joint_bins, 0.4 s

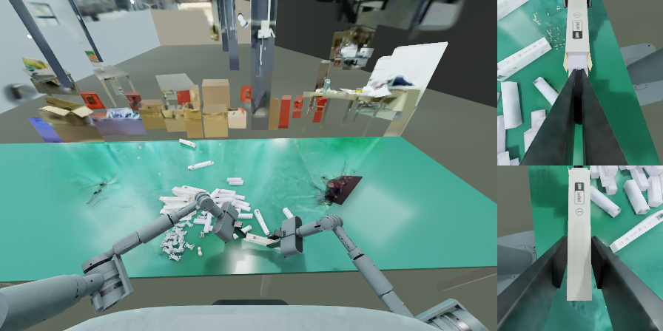R joints 120 -73 -117 -82 56 76 -57, 416 -101 89, 12 59 -80, 98 -21 -1, 29. L joints -120 -84 145 -84 -49 72 52, 445 36 98, -11 -52 -84, -98 21 0, 0. Base. Camera 71 1 880, 76 0 -65, 0 -100 -1

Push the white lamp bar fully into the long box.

128 128 128 128 128 128 128 76 132 118 126 131 137 131 127 0 128 128 128
